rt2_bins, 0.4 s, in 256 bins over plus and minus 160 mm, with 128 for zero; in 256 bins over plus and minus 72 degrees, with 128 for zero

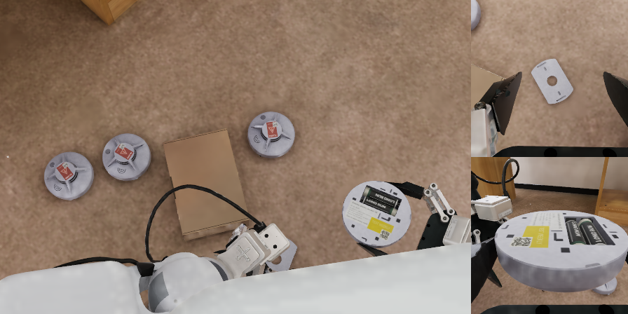R 255 -185 328, 57 81 -16, 82 -58 0, 97. L 240 -55 178, 21 -47 -86, -90 -44 2, 78. Camera 102 37 1192, 30 -5 -95, -16 -99 0

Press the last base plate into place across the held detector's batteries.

0 127 128 128 128 128 128 109 126 126 82 138 136 154 51
